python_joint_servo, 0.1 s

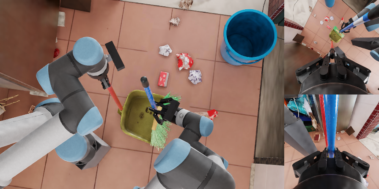R joints -176 -60 137 -157 -36 -102, 351 110 -612, -16 80 -58, 98 20 0, 20. L joints -199 -124 107 -74 -92 6, 271 292 -215, 0 -4 -100, -42 -91 3, 14. Camera 148 15 987, 13 11 -99, 63 -78 0
right.servo_j([-3.065, -1.046, 2.383, -2.738, -0.633, -1.784])
right.gripper.move(0.020)
left.servo_j([-3.467, -2.156, 1.861, -1.286, -1.605, 0.113])
left.gripper.move(0.014)

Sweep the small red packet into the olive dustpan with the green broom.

right.servo_j([-3.046, -1.025, 2.335, -2.729, -0.639, -1.762])
right.gripper.move(0.000)
left.servo_j([-3.410, -2.123, 1.846, -1.305, -1.606, 0.169])
left.gripper.move(0.000)
